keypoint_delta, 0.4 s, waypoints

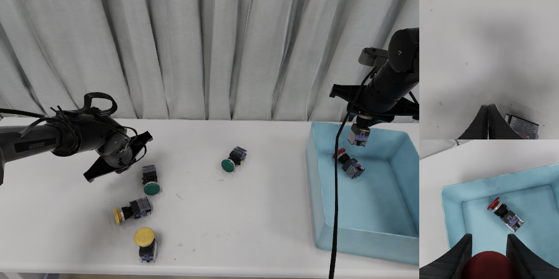R 323 361 485, 11 89 44, 92 7 -38, 32. L -200 499 477, -9 87 48, 77 -24 59, 0. Camera 556, 0 66 75, 100 -1 0

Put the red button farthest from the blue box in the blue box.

R566561528560511462495505475 L511499490494497505493496506
